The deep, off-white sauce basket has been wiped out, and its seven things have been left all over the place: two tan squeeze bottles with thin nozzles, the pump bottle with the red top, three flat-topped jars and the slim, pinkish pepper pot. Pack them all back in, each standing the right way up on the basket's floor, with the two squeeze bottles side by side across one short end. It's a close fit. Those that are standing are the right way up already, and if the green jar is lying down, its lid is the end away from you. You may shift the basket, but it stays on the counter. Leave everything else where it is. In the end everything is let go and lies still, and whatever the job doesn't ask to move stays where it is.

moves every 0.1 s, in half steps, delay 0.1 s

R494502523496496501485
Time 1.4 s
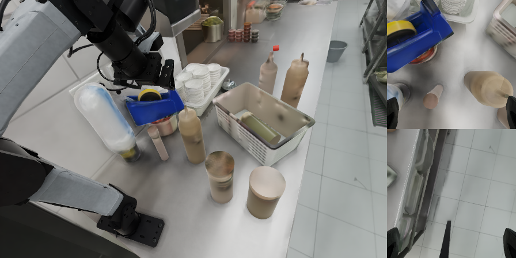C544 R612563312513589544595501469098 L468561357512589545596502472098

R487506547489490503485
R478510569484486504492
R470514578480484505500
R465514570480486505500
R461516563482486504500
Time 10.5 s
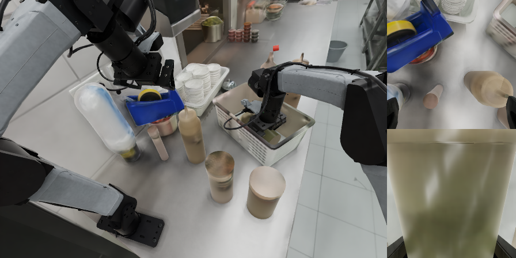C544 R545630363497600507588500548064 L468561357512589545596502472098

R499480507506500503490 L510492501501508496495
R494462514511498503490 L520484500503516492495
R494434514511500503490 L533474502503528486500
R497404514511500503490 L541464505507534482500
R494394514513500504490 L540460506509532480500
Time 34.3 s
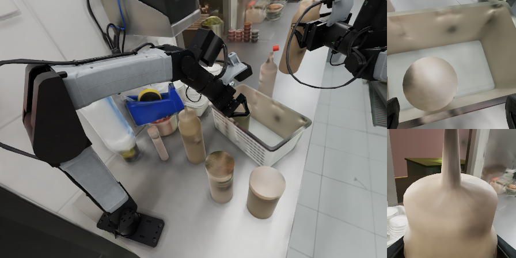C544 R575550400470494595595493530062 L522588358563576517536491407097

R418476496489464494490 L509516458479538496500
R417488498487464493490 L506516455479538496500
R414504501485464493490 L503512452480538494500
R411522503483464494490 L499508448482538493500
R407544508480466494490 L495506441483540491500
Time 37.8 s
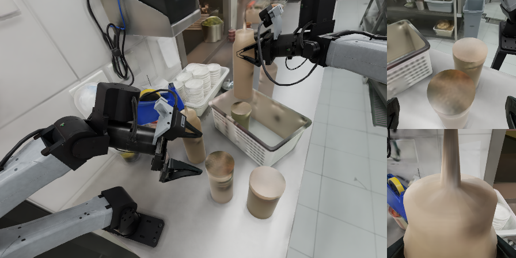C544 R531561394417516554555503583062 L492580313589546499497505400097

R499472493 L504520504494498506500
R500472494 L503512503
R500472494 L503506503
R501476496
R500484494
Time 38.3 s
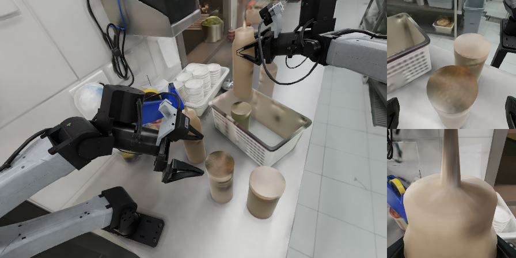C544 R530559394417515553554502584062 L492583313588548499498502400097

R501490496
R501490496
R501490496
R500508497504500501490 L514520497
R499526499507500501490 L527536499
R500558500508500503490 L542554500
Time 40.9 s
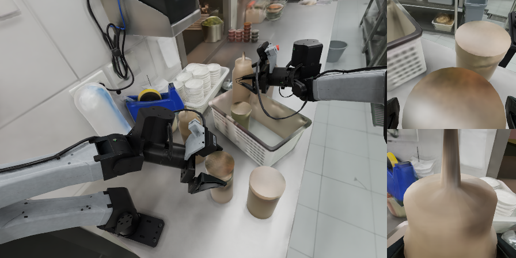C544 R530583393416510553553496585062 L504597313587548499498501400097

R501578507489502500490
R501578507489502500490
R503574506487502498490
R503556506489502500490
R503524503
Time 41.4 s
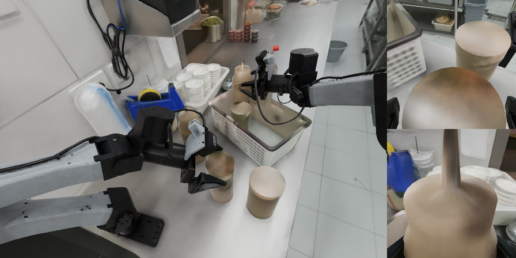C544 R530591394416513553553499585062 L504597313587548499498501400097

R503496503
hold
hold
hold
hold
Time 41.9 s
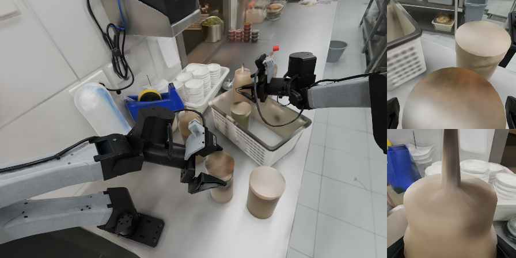C544 R530593394416513553554500584062 L504597313587548499498501400097

R503528497489500497490
R503558494477502497490
R504588490468502495490
R503586492469502497524 L500500500500502500460
R504584490470502496524 L500500500500502500460
R504584490470502496521 L500500500500502500460
R506584492470502496500 L499500499500502500460
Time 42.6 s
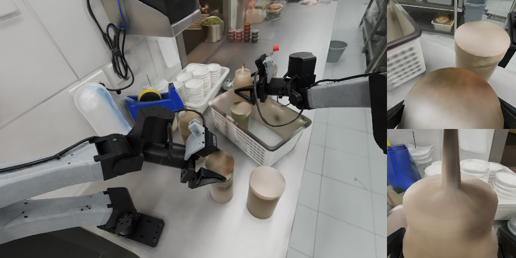C544 R530593394416513553554501584085 L504597313588548499498501400072

R503584492470502496500 L499500499500502500460
R503584492470502496500 L499500499500500500460
R519570482470502496500
R533546473472502497500
R548508464476502498513
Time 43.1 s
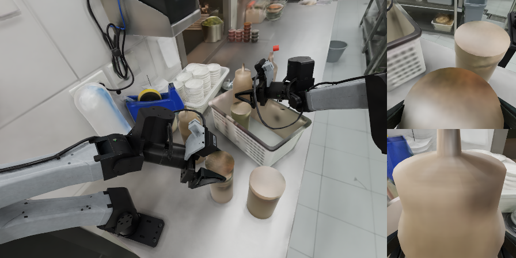C544 R531597393417516553554503584085 L504597313588548499498501400072

R564492454473502498513
R557484447470498496507
R540474441470494493500
R513466431469490488500
R499460419468486487500
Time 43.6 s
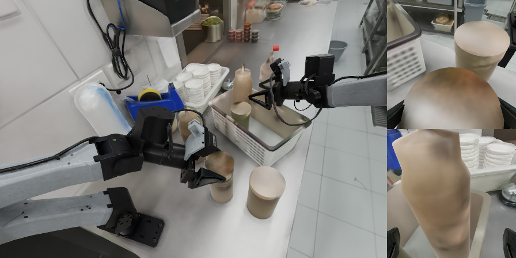C544 R543598388419525554558513581098 L504597313588548499498501400072

R487460412465484484500
R482460408463484483500
R467460401462484478500
R453462392461484477500
R454466408469486480500
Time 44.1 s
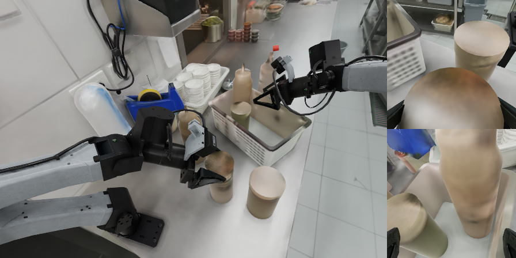C544 R543595378420541544555523580098 L504597313588548499498502400072

R454468405472490480500
R457470405475494477500
R453464398476494476500
R463462416483494483500
R472464412487498484500
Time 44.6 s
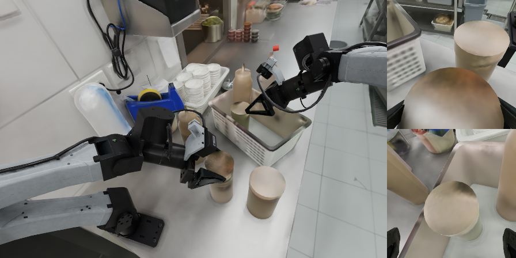C544 R533593363425559530554529579098 L504597313588548499498502400072

R482468408489502483500
R478470392487504482500
R478470412489502486500
R487472412493506487500
R499480408494510486500
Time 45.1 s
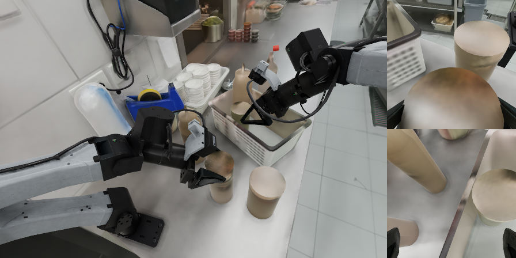C544 R528588349431567528557526578098 L504597313588548499498502400072

R501484390496512484500
R496474417500508489500
R501470421504508490500
R505480419506510489500
R505490400504512487500
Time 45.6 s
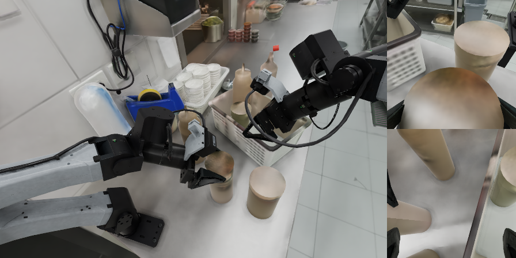C544 R527587335438572532563521575098 L504597313588548499498502400072

R502482422504508490500
R508476428509510492500 L507480501503502494490
R513482425509512492500 L511460503507502487490
R514492403507512490500 L518442504510504482490
R512486427507510493500 L517440506510504482490
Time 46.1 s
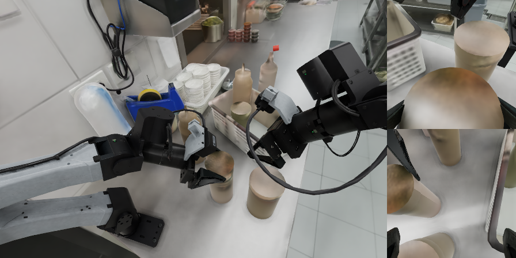C544 R528586321444574538567514573098 L504597313588548499498502400072

R519486431509510494500 L517414506510504482490
R528498425507512493500 L516390504510504482490
R528506414507512493500 L517374503510504479490
R528504420511512494500 L524356510512504477490
R532510432513514496500 L527354513511506480490
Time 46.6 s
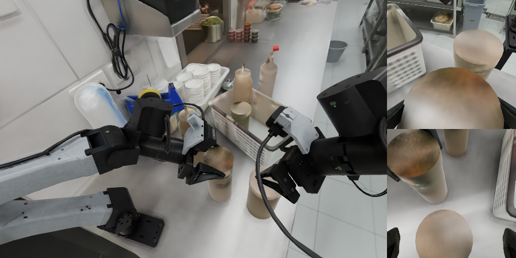C544 R529585306448572546570506571098 L503592313587550498498500400072

R530518451507514496500 L527370513509506483490
R524512473504512496500 L537380523507506487490
R518502490501510499500 L542388529504510490490
R513500493500506497500 L546392530503510492490
R510500490 L551388537504512490490
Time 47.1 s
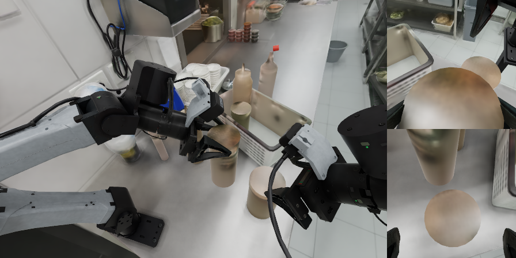C544 R532586298451570553574501567098 L508576318585553498499498400072

R507498490 L553390537506512489490
R506498489 L556394540503514489490
R506498489 L559402543503512489490
R506500492 L560406544503512489490
R504500493 L559410543503512489490
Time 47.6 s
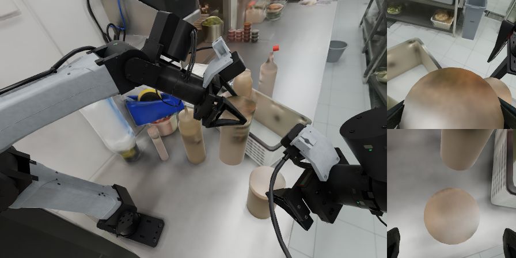C544 R532586297452570553574500567098 L518564328582558495498494400072

R503502497 L560412544504510487490
L560414547504506484490
L562416546504506484490
L565420551507502482490
L566424556510498482490
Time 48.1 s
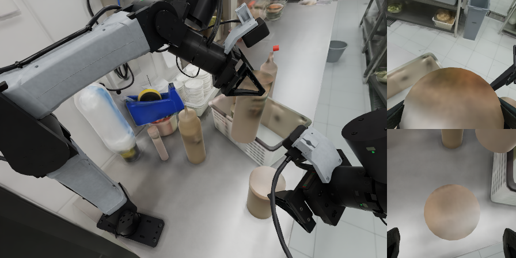C544 R533587297452570553574500567098 L529556338580560494498493400072

L565426560511494480490
L550434549510494482490
L549436556511486480490
L549438564514478480490
L557436575516472479490
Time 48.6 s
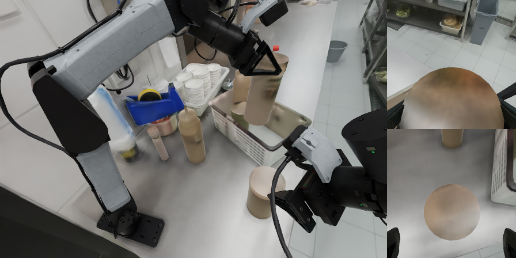C544 R533587297452570553574500567098 L538552348581559499503494400072

L554436584519464476490
L547434585519462473490
L538430570519466473490
L532426564519468473490
L528424557520468472490
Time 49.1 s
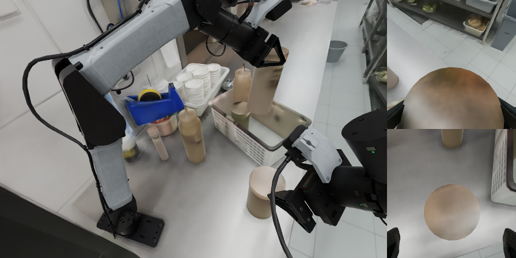C544 R533587297452570553574500567098 L543554360578561517524497403072

L526424553520470472490
L525426548519474470490
L524430538517482472490
L522436534517484475490
L521442533516484476490
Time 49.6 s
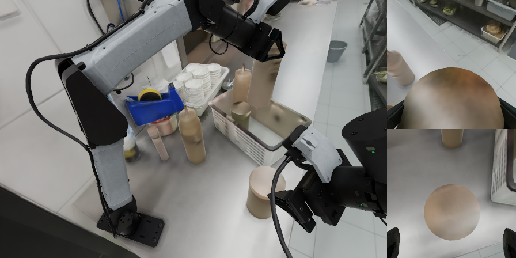C544 R533587297452570553574500567098 L544553366575559531538499408072

L520446534514484477490
L521448536514484477490
L521446533514486477490
L524446527516490476490
L525446523516494476490
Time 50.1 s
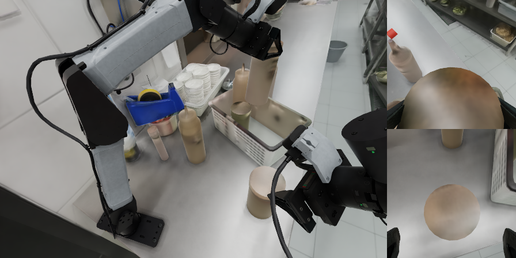C544 R533587297452570553574500567098 L543553369572559537546500411072

L527444519516496476490
L525438517516498476490
L527436516516498476490
L525440514517498478490
L521444513516500479490
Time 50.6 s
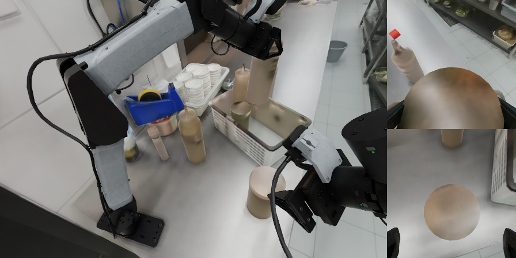C544 R533587297452570553574500567098 L544553370572558539548499412072

L517450511513500482490
L511458511511500486490
L507468507507500490490
L504478504506500494490
L501488504
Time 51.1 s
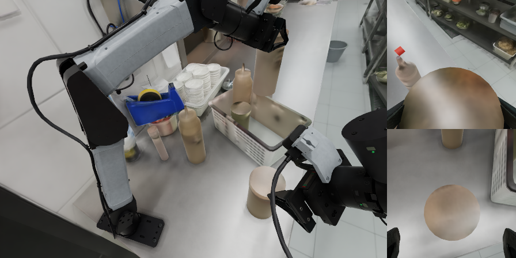C544 R533586297452570553574500567098 L546547372576550542548501412072

hold
L499506501
L499508501
L497506500
L497504500
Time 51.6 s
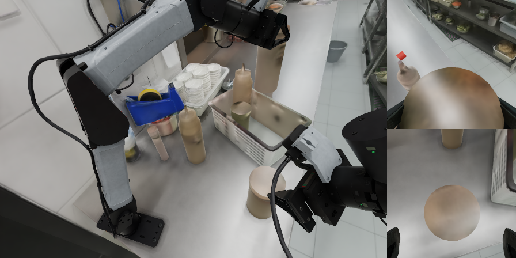C544 R533586297452570553574500567098 L547546372576549543548501412072

L499504499
L499504499
L499504499
L499504499
L499504499
L499504499
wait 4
R491520508 L501512501503500497490
R486538517 L504524504503500494490
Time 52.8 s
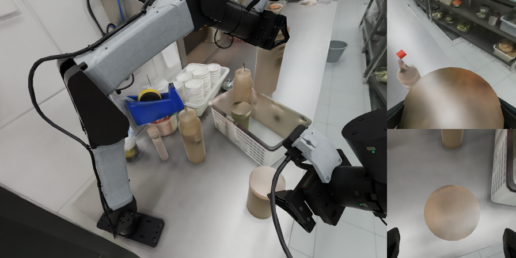C544 R533586297452570553574500567098 L547547372576549543548501412072

R479562524 L504554504504500493490
R476574527 L501562501507500490490
R477560525 L499530496511500486490
R479542524 L499506496514500480490
R481530521504500504500 L499492499517500478490
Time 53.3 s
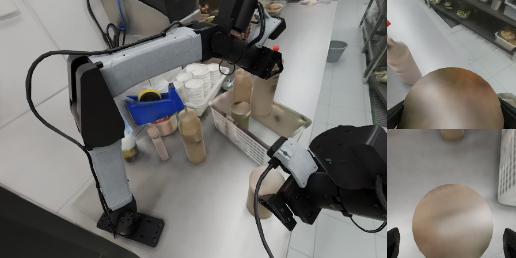C544 R529598300454572552574500567098 L548569373573556540549500413072

R483526520504500504500 L497492497517500478490
R490524513 L497508497514500480490
R496518507 L497524497511500483490
R500510503 L497526497511500486490
R503512500 L496526496510500487490
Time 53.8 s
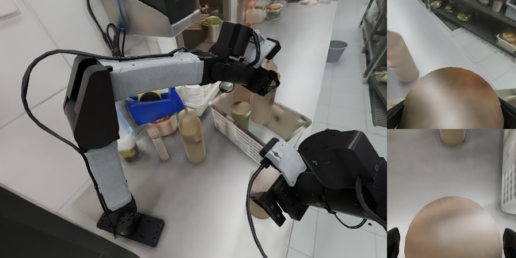C544 R526600303452570554574499567098 L547581373574552542549501413072

R504514499 L499520499510500487490
R506516497 L499518499509500489490
R503514497 L499518499507500490490
R501508499 L500510500506500492490
R500504500 L501514499504500493490
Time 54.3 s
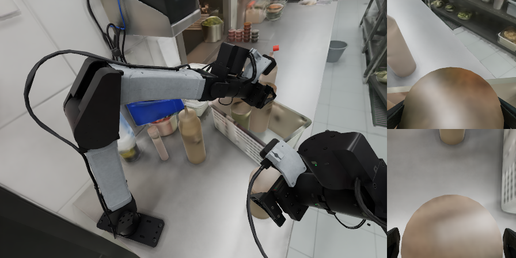C544 R527602303452570553574500567098 L546589372575551542549501413072

L501516499503500494490
L500524500
L500530497
L500532497
L499532499
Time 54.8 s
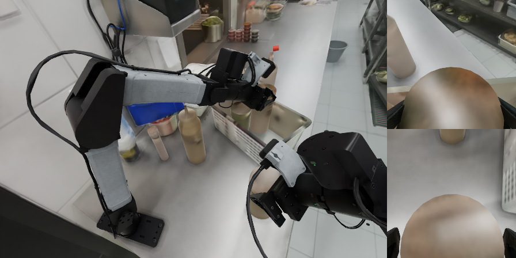C544 R527602303452570553574500567098 L547592372576549543549501413072

L499528499
L500524497500500500490
L500518497
L499514499
L499512496
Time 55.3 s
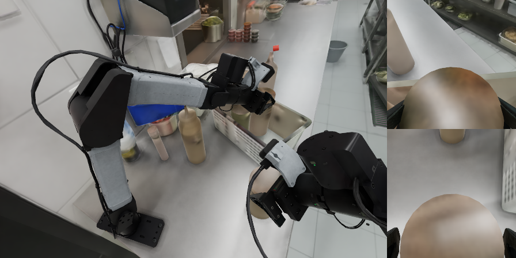C544 R527602303452570553574500567098 L547595372575550543549501413072

L499510496
L499510496
L499510496
L499510496
L500506497
hold
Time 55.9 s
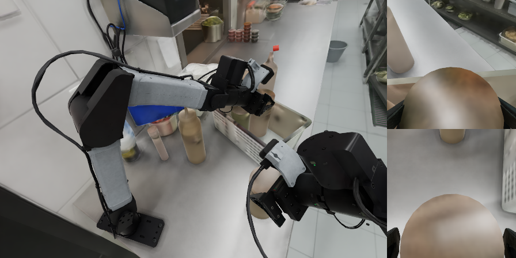C544 R527602303452570553574500567098 L546596372575550543549501413072

hold
hold
hold
hold
hold
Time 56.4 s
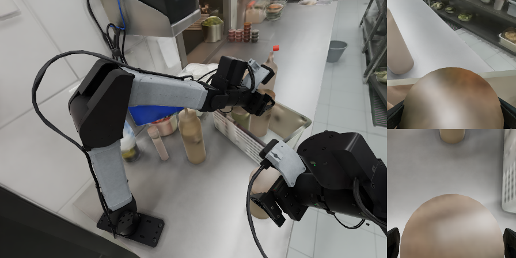C544 R527602303452570553574500567098 L547596372576549543549501413072

L490532493493500507490
L480560489486500517490
L477578486483500522490
R500500500500500500460 L479572487484500521514
R500500500500500500460 L479572487484500521512
R500500500500500500460 L479572487484500521511
R500500497499500501460 L477574486483500522500
